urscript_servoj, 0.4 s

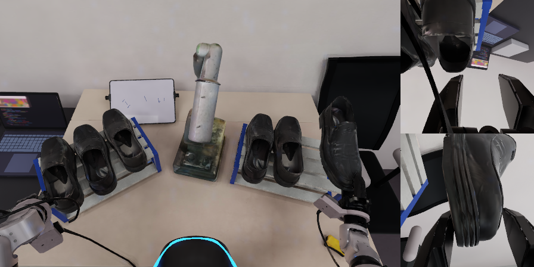R joints -51 -112 87 6 30 -11 -43, 296 -439 239, 96 -29 7, -7 -1 100, 45. L joints -117 118 -76 7 35 -71 -65, 237 384 264, 60 43 -68, -55 84 5, 35. Camera 1 3 837, 61 -3 -79, -2 -100 2
servoj([-0.8961, -1.9551, 1.5266, 0.1069, 0.5289, -0.1840, -0.7548]) # right
rq_move(123) # right
servoj([-2.0370, 2.0562, -1.3189, 0.1226, 0.6191, -1.2430, -1.1337]) # left
rq_move(153) # left

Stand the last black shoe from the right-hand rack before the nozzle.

servoj([-0.8749, -1.9566, 1.5663, 0.2783, 0.4690, -0.4646, -0.7973]) # right
rq_move(244) # right
